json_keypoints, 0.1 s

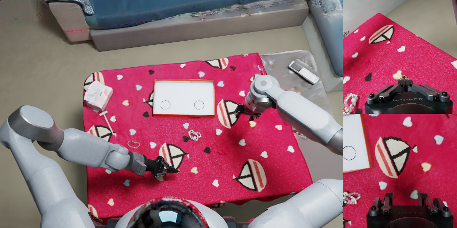R 442 -302 164, 0 0 -100, -20 -98 0, 49. L 237 -18 74, -8 -77 -63, -86 38 -35, 2. Camera 58 -13 1292, 34 1 -94, -1 -100 -2
{"right": {"points": [441.6, -302.5, 284.4, 448.6, -268.6, 164.4, 434.6, -336.1, 164.4]}, "left": {"points": [246.9, 75.0, 149.2, 227.5, -13.9, 70.2, 246.1, -22.1, 77.9]}}

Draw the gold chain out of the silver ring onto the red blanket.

{"right": {"points": [441.6, -302.3, 284.5, 448.7, -268.3, 164.4, 434.6, -336.5, 164.5]}, "left": {"points": [249.0, 80.2, 145.5, 231.8, -9.7, 67.2, 249.0, -17.0, 74.4]}}
